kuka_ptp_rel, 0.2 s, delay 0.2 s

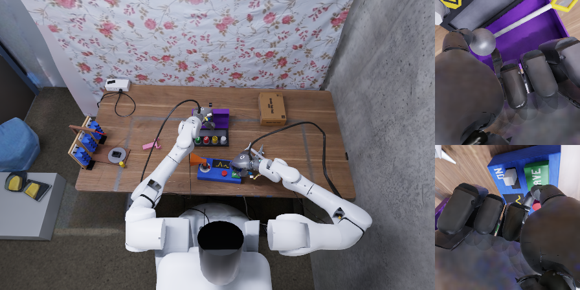R joints -51 -74 -34 -132 -33 4 26, 384 -104 79, 0 -1 -100, -85 -52 0, 0, tips -48 -160 222, -50 -164 224, -21 -142 134, -1 -145 130, 17 -145 120. L joints 27 16 37 -92 60 24 -42, 645 24 117, -2 -4 -100, 99 11 -2, 35, tips -78 145 216, -79 193 217, -35 150 115, -16 152 116, 7 158 113. Camera -142 16 1306, 49 -2 -87, 0 -100 2

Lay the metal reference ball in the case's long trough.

L: PTP_REL {A1 0.80, A2 -2.57, A3 -0.44, A4 3.43, A5 -1.23, A6 -0.18, A7 4.93}
L: GRIP(0.0)
